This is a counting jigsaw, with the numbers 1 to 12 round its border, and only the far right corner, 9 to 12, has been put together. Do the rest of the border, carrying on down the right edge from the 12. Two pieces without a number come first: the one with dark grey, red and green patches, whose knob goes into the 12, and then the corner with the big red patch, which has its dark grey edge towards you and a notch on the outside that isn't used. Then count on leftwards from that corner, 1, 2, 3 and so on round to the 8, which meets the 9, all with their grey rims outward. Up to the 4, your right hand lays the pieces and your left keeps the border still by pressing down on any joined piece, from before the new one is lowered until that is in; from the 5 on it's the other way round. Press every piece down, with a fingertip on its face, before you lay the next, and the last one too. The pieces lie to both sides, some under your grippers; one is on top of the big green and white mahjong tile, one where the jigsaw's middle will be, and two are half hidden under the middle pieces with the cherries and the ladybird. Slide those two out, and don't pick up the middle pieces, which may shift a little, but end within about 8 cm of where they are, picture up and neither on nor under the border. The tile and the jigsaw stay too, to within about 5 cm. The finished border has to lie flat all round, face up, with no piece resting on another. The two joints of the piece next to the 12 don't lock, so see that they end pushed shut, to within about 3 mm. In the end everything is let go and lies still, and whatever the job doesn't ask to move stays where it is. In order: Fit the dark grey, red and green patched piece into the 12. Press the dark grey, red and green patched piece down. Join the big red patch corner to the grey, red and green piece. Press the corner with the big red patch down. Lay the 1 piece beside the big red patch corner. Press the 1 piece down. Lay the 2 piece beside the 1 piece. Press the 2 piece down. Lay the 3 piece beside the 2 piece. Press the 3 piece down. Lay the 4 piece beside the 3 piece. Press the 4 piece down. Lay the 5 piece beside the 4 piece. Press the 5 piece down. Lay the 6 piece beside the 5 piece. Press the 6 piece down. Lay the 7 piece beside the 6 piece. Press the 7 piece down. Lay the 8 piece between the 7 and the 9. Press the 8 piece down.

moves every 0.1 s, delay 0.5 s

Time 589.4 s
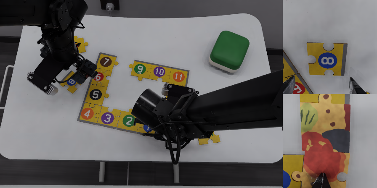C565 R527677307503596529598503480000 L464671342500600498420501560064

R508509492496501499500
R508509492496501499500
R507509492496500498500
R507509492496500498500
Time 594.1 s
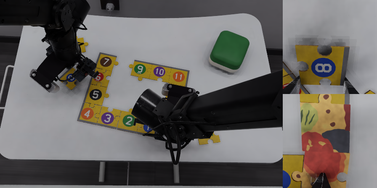C565 R527677307503595530598503480000 L465674345500600500423500564050

R508509492496501499500 L536500505501536496490
R507509492496500498500 L525500502501525497490
R507509492495500498500 L515500499500513498490
R508509492495501498500 L512501498500506498490
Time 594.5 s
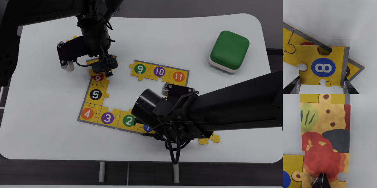C565 R527677307503596529598503480000 L484671351503600500471501596050

R508509492496501499500 L510500496
R507509492496501499500 L509499498
R507509492496501499500 L507498499
R507509492496501498500 L506499499
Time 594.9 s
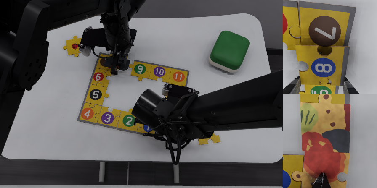C565 R527677307503595530598503480000 L497674354507600499519500598050

R507509492496500498500 L505497499
R508509492496501498500 L505497499
R508509492496501499500 L505496499
R508509492496501499500 L506495499
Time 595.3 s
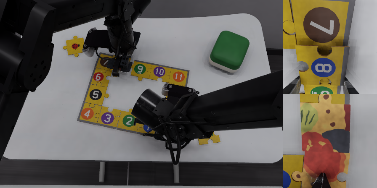C565 R527677307503595530598503480000 L499675354507600499522500597050

R508509492496501498500 L506495499
R508509492495501498500 L505495499
R508509492495501498500 L504495500
R508509492496501499500 L503496500
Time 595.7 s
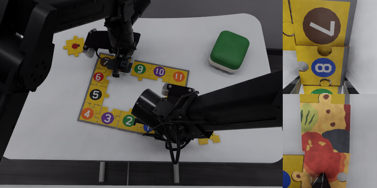C565 R527677307503596529598503480000 L499676353507600499522500597050

R507509492496500499500 L502496501
R507509492496500499500 L502497501
R507509492495501498500 L501497501
R507509492495501498500
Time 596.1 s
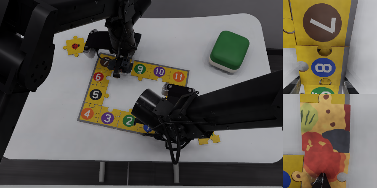C565 R527677307503596529598503480000 L500676353507600498523500597050

R507509492496501499500
R507509492496500499500
R507509492496500499500
R507509492496501499500
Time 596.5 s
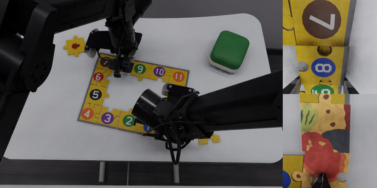C565 R527677307503595530598503480000 L500676353508600498523500597050

R507509492496501499500
R507509492496501499500
R507509492496500499500 L501501499
R507509492496500498500
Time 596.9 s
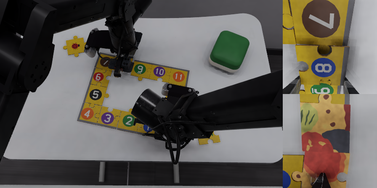C565 R527677307503596529598503480000 L500675353508600499523500597050

R507509492496501498500 L501501499
R508509492495501498500 L501502499
R508509492496501499500 L501502499
R507509492496501499500 L501502500
R507509492496501499500
R507509492496501498500 L500502500
R508509492495500498500 L500503500
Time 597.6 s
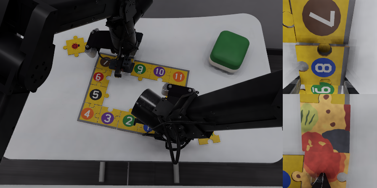C565 R527677307503596529598503480000 L501675353508600498523500597050

R508509492496501498500 L500504500
R507509492496501499500 L500504500
R508509492496501499500 L499504500
R508509492496501499500 L499505499
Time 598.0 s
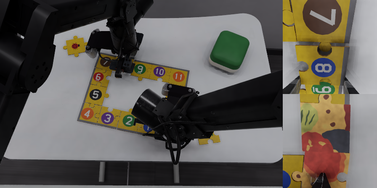C565 R527677307503595530598503480000 L501675353508600499523499597050

R507509492496500498500 L499505499
R507509492495500498500 L499505499
R508509492495501498500 L499504499
R508509492496501499500 L499504499
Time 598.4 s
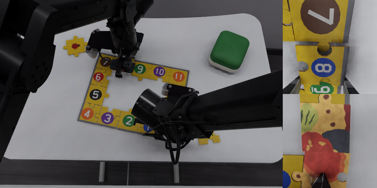C565 R527677307503595529598503480000 L501675353509600499523499597050

R507509492496501499500 L499503499
R507509492496501499500 L499502500
R507509492496501498500
R508509492495500498500
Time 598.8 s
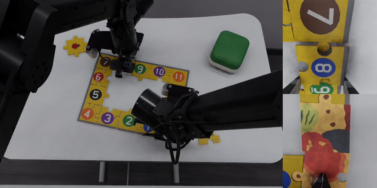C565 R527677307503596529598503480000 L501676353509600499523499597050

R508509492496501499500
R507509492496501499500
R507509492496501499500
R507509492495500498500
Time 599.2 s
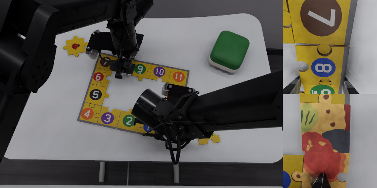C565 R527677307503595530598503480000 L501676353508600499523499597050

R507509492495500498500
R508509492496501499500
R507509492496501499500
R507509492496501499500
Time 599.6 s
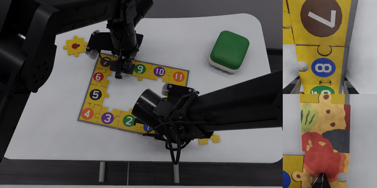C565 R527677307503595530598503480000 L501677353508600499523499597050

R507509492496501498500
R507509492496500498500
R508509492496501498500 L500500500500500500515
R508509492496501499500 L500499500500500500515
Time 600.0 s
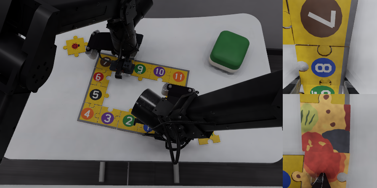C565 R527677307503596529598503480000 L501677353508600499523499597050

R508509492496501499500 L500499500500500500511
R508509492496501499500
R508509492495501498500 L500493500
R508509492495501498500 L500488500
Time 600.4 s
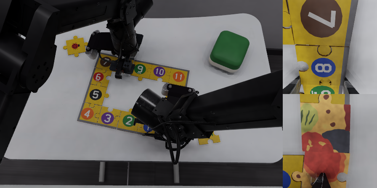C565 R527677307503596529598503480000 L501677353508600499523499597050

R507509492495500498500 L497489501501500502500
R507509492496500499500 L494491502501500503500
R507509492496501499500 L491495503502500504500
R507509492496501499500 L489496504502500505500
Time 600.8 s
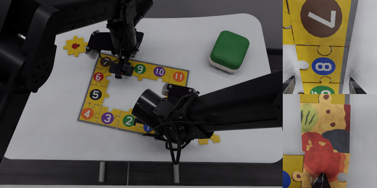C565 R527677307503595530598503480000 L501677353508600499523500597063

R507509492496501499500 L490499504502500505460
R507509492496501499500 L492501503501500504460
R507509492496500498500 L496504502501500502460
R508509492496500498500 L498508500501500501468
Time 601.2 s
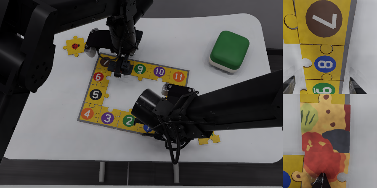C565 R527677307503595529598503480000 L500675353506600498523500597063

R508509492496501498500 L498509500501500501480
R508509492496501499500 L499509500
R508509492496501499500 L498509499
R508509492496501498500 L497509498
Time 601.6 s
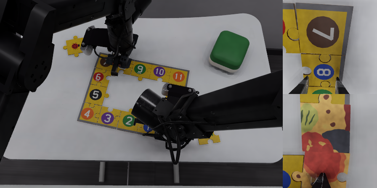C565 R527677307503595530598503480000 L497675354501600500522500597026

R508509492495501498500 L497511497
R508509492495501498500 L496513496
R508509492496500498500 L496514495
R507509492496500499500 L496514495
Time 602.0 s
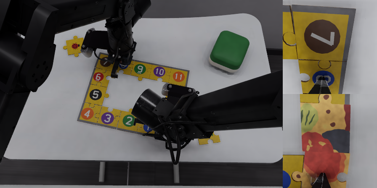C565 R527677307503595530598503480000 L497677354501600500522499597000

R508509492496501499500 L496513496
R507509492496501499500 L496513496
R507509492495501498500 L496513495
R507509492495501498500 L496513495
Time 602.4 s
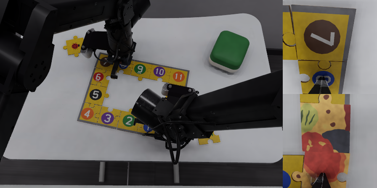C565 R527677307503595529598503480000 L497677354502600502522498597000

R508509492496500499500 L496513496
R507509492496500499500 L496513495
R507509492496501499500 L496513495
R507509492495501498500 L496513495
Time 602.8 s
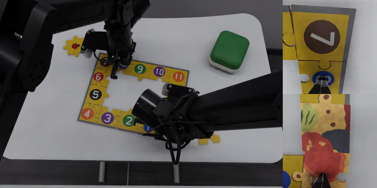C565 R527677307503595530598503480000 L497677354502600502522497597000

R507509492495501498500 L496513495
R508509491496501499500 L496513495
R507509492496501499500 L496513496
R507509492496501499500 L496513496
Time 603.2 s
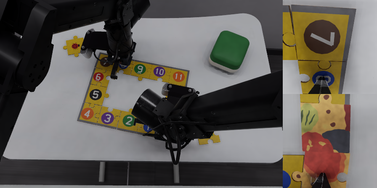C565 R527677307503595530598503480000 L497677354502600502522497597000

R508509492495501498500 L496513495
R508509492496501499500 L496513495
R504505496496501499500 L498506498
R500501500496501499500 L500498501
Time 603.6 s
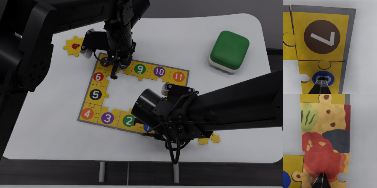C565 R527677307503595530598503480000 L497677354502600502522497597000

R501497500496501499500 L499492501
R501494500 L499486500
R501489499 L492482495500501501540
R500485500 L486479492500500500540
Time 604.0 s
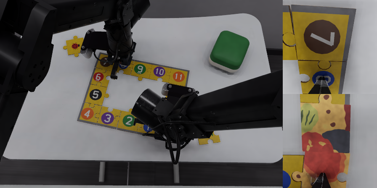C565 R527677307503595530598503480000 L497677354502600502522497597000

R507482502498500500540 L472476483500500500540
R514481504496500500540 L462475476500500501537
R529474511493500501540 L454473472501501500524
R540468515490500502536 L453473471502501500511
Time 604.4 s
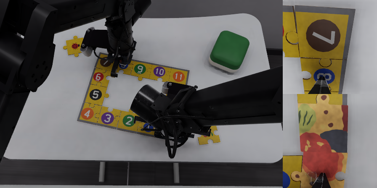C565 R527675307505596526598500479000 L496675353501600500522500597005

R548463518488499503523 L451474470
R550463516486498503510 L451474469
R547466514487497502500 L455477471500502501500
R543470511488497502500 L458479474
